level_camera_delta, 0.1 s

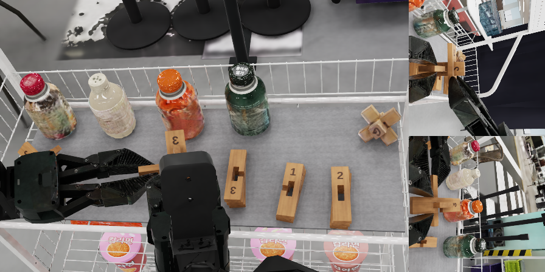R -144 575 367, -21 44 87, 97 20 13, 24. L -193 591 390, 96 20 17, 14 16 -98, 8. Camera 733, -16 79 59, 98 19 0

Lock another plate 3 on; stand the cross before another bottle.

R501503501501500497476 L499499502500500500492
